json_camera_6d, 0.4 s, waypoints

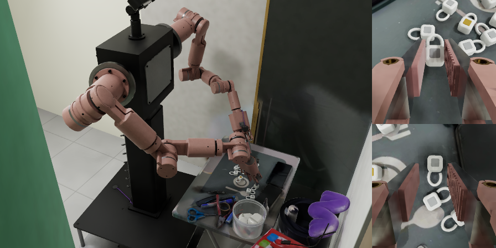R 289 240 1541, 32 57 75, 68 41 -61, 27. L 291 129 1709, 23 96 -15, -94 18 -28, 17. Base. Camera 1124, 0 -82 -57
{"right": {"position": [0.289, 0.240, 1.541], "rotation": [0.659, -0.707, 0.257, 0.680, 0.412, -0.607], "gripper": 0.027}, "left": {"position": [0.291, 0.129, 1.709], "rotation": [0.238, -0.204, -0.950, -0.943, 0.185, -0.276], "gripper": 0.017}, "base": [0.000, 0.000, 0.000]}

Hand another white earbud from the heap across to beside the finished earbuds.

{"right": {"position": [0.272, 0.217, 1.567], "rotation": [0.288, -0.917, 0.277, 0.852, 0.113, -0.512], "gripper": 0.036}, "left": {"position": [0.294, 0.159, 1.646], "rotation": [-0.206, -0.193, -0.959, -0.965, 0.202, 0.166], "gripper": 0.011}, "base": [0.000, 0.000, 0.000]}
